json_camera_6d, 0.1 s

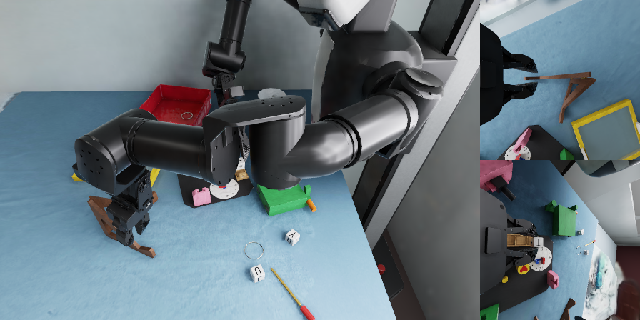R -4 3 965, 19 98 -1, -95 18 -27, 28. L -262 190 746, -19 64 74, 48 -60 64, 24. Camera 724, 0 -73 -68
{"right": {"position": [-0.004, 0.003, 0.965], "rotation": [0.261, -0.064, -0.963, -0.946, 0.184, -0.268], "gripper": 0.028}, "left": {"position": [-0.262, 0.190, 0.746], "rotation": [-0.857, -0.480, 0.190, 0.478, -0.599, 0.642], "gripper": 0.024}}

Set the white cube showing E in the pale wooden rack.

{"right": {"position": [-0.006, -0.005, 0.953], "rotation": [0.372, -0.103, -0.922, -0.913, 0.136, -0.384], "gripper": 0.000}, "left": {"position": [-0.263, 0.190, 0.746], "rotation": [-0.856, -0.480, 0.191, 0.479, -0.599, 0.642], "gripper": 0.025}}
